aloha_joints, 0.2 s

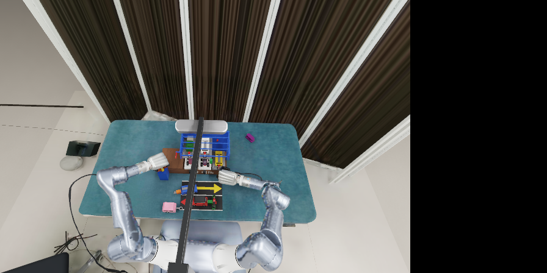R joints 58 -96 -18 -33 -111 79 -24, 464 -125 82, 49 5 -87, -10 99 0, 27, tips -21 97 107, -39 120 132, -34 77 77, -48 82 64, -65 80 58. L joints -74 -73 45 -69 79 73 -12, 455 248 111, 1 0 -100, 56 -83 0, 12, tips -6 102 109, 12 111 143, 13 82 72, 32 78 72, 49 80 66. Camera -93 -35 1273, 56 3 -82, 5 -100 0
[-1.296, -1.274, 0.783, -1.205, 1.385, 1.276, -0.204, 0.12, -0.006, 0.102, 0.109, 0.012, 0.111, 0.143, 0.013, 0.082, 0.072, 0.032, 0.078, 0.072, 0.049, 0.080, 0.066, 1.017, -1.670, -0.314, -0.578, -1.939, 1.377, -0.421, 0.26, -0.021, 0.097, 0.107, -0.039, 0.120, 0.132, -0.034, 0.077, 0.077, -0.048, 0.082, 0.064, -0.065, 0.080, 0.058]

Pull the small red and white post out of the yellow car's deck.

[-1.347, -1.225, 0.734, -1.425, 1.208, 1.178, -0.066, 0.00, -0.006, 0.102, 0.109, 0.012, 0.111, 0.143, 0.013, 0.082, 0.072, 0.032, 0.078, 0.072, 0.049, 0.080, 0.066, 1.052, -1.528, -0.303, -0.851, -1.923, 1.334, -0.553, 0.32, -0.021, 0.097, 0.106, -0.039, 0.119, 0.132, -0.034, 0.077, 0.077, -0.048, 0.082, 0.064, -0.065, 0.080, 0.058]
